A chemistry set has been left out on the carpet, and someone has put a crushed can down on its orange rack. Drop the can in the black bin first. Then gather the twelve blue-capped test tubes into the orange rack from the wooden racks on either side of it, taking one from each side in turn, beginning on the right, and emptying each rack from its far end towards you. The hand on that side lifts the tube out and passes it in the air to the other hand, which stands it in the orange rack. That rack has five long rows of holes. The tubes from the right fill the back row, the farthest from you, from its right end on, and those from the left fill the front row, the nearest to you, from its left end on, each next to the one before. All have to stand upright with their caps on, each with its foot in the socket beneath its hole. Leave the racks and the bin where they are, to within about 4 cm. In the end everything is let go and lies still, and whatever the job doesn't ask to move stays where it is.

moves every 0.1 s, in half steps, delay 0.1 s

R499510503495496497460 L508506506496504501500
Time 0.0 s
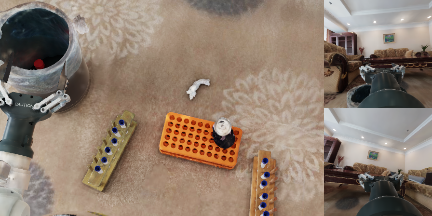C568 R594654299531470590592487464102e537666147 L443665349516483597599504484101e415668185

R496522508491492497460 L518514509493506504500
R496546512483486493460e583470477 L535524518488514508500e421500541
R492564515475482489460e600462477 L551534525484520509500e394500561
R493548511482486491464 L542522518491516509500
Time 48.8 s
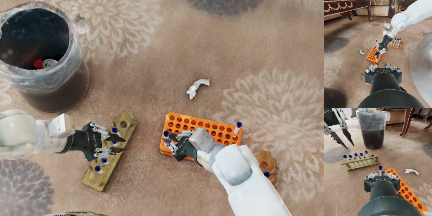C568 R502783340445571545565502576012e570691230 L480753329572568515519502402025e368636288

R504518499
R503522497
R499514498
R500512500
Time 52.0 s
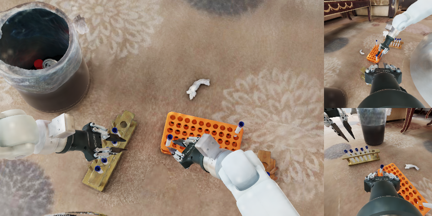C568 R509785334447574541563503577025e579688229 L480753329572568515519502402025e368636288

R558412459498480488500
R559434468498482488500
R556456473496484489500
R557468475496486489500
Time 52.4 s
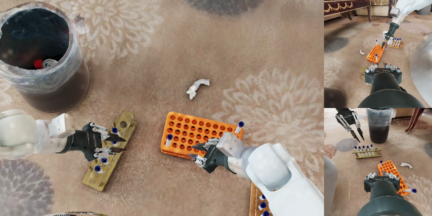C568 R523772326449580532553500585025e594680225 L480753329572568515519502402025e368636288

R536478488500492494500
R539488489498490494500
R551492481496488493500
R575494485496488489500
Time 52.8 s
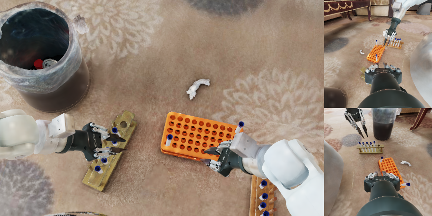C568 R532768322451583526546500589025e600674225 L480753329572568515519502402025e368636288

R545496489497492492500
R543496490497492492500
R556498484497488492500
R575496485497488491500
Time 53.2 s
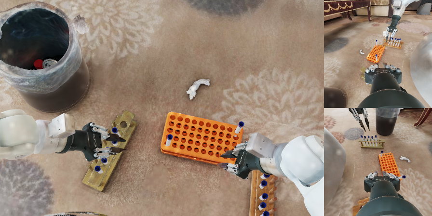C568 R543768319454586520540500592025e605669225 L480753329572568515519502402025e368636288

R547498490497494492500
R545500489497492492500
R555502482497488492500
R577500485496488489500
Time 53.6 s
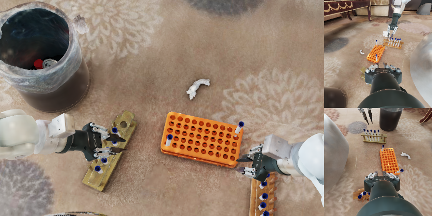C568 R554768315457589515533499594025e609665225 L480753329572568515519502402025e368636288

R549500490497494492500
R536502494498494494500
R539508489496492495500
R546508491496494493500e502498499
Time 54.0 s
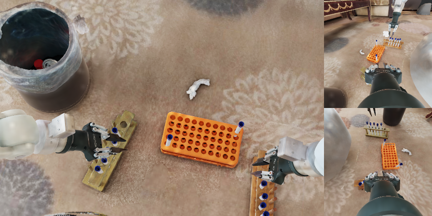C568 R565768313461592511527500596025e612662225 L480753329572568515519502402025e368636288

R538506494498494494500e501500497
R523504494
R519504494499496498500
R520504496
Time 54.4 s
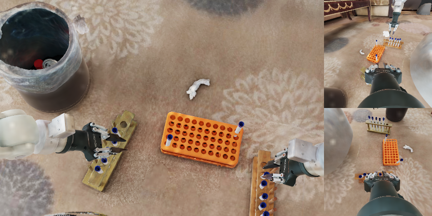C568 R572769311464593508523500597025e612661225 L480753329572568515519502402025e368636288

R514502497499498496500
R516502497
R514502497499498498500
R514502497499496498500
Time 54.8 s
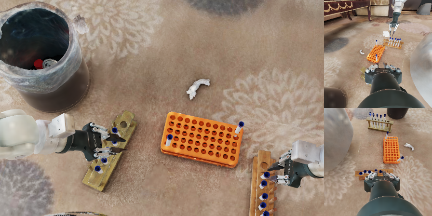C568 R575770310465594507522501598025e613660225 L480753329572568515519502402025e368636288

R510502499
R504500501
hold
hold
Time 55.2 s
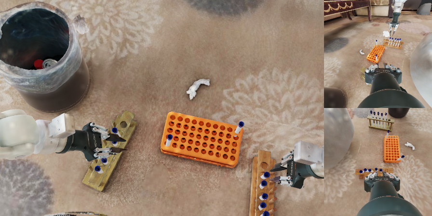C568 R576770310466594506520501598025e613660225 L480753329572568515519502402025e368636288

hold
R497508505
R494516508
R488524508
R487526506
R489526504
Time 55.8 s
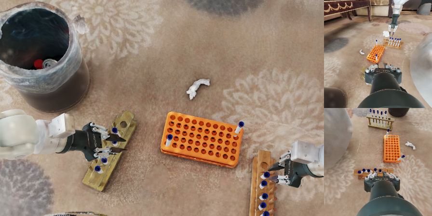C568 R576774311466594506520501598025e611662227 L480753329572568515519502402025e368636288

R489524499
R494514500498500501475
R496508499498500501475
R496502501500500500484
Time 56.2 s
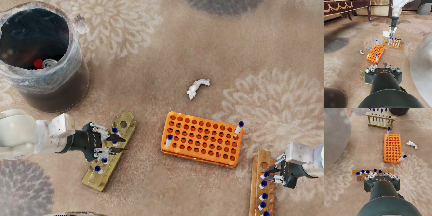C568 R574777311466594506520501598016e610663228 L480753329572568515519502402025e368636288

R496500501500500500485
R496484501500500500485 L511500501
R496468501500500500485 L520500504
R497442503 L543500509
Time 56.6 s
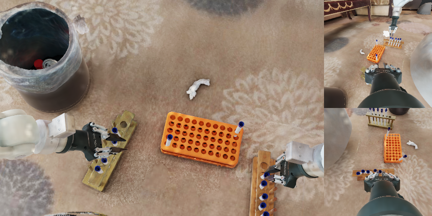C568 R574777311466594505520502598015e610663229 L480753329571568515519502402025e368636288

R497426505 L555500513
R496434508 L552498512
R496434506 L553498514
R494430502503502501490 L561500518
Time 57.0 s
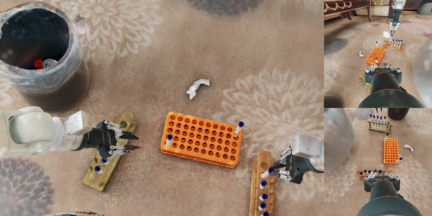C568 R574764311466594505520502598015e614658226 L490754331571569515519502402025e372641291

R496430506 L565496516
R470444506502504499490 L560498516
R446452510500506500490e496508499 L561500518
R434454510501504502490e492512503 L563498517
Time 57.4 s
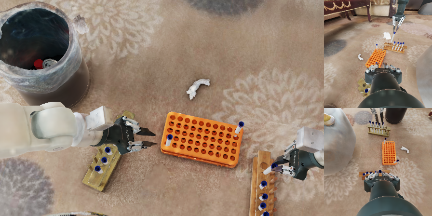C568 R572752311467594507524502597015e616655224 L501754334571569515519502402025e378647296

R434472524503504503490 L560498516e535538511
R434490535501504502490 L560500516e535540509
R432496544500506500490 L561500513
R458498527 L539500508
